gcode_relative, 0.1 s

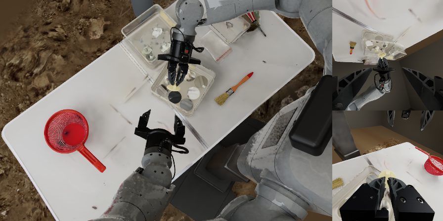R 360 -76 143, -29 71 -64, 83 52 19, 9. L 317 61 231, 41 -72 -56, 91 40 15, 78. Camera 204 206 1060, 13 -19 -97, -82 -57 0

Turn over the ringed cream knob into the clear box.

T1 G91 G1 X-1.7 Y-5.9 Z-4.4 A-3.1 B-1.7 C0.8 S0.0
T2 G91 G1 X-0.2 Y1.0 Z1.5 A0.0 B0.0 C0.0 S78.8
